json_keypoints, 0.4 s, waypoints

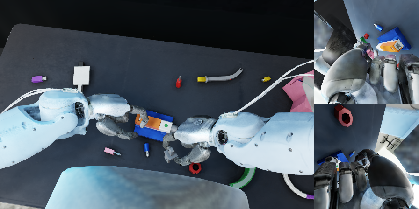R 296 -55 85, -42 32 -85, -84 -49 24, 19, tips -51 -80 195, -47 -104 196, -27 -76 98, -7 -80 92, 11 -87 83. L 361 44 93, -42 -58 -70, 88 -46 -15, 20, tips -45 82 195, -45 109 195, -22 76 100, -3 78 94, 16 85 83. Camera 201 -15 773, 33 2 -94, 5 -100 0
{"right": {"points": [346.4, -93.4, 186.9, 311.9, -46.1, 80.4, 279.5, -64.9, 89.5], "thumb": [-50.6, -79.8, 195.4], "index": [-47.4, -103.9, 195.7], "middle": [-27.3, -75.6, 98.1], "ring": [-7.1, -79.8, 92.3], "little": [10.6, -87.4, 83.4]}, "left": {"points": [411.0, 113.5, 177.3, 378.2, 35.1, 90.3, 343.2, 53.3, 96.3], "thumb": [-45.4, 81.7, 195.0], "index": [-44.9, 109.4, 194.6], "middle": [-22.1, 75.8, 99.6], "ring": [-2.7, 77.8, 94.5], "little": [15.8, 84.7, 83.4]}}

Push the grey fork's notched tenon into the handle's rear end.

{"right": {"points": [358.1, -128.4, 174.6, 304.2, -53.5, 97.3, 288.4, -55.0, 109.4], "index": [-47.5, -104.1, 195.8]}, "left": {"points": [411.0, 113.6, 177.4, 379.0, 34.6, 90.3, 342.4, 53.6, 96.5], "thumb": [-45.4, 81.8, 194.9]}}
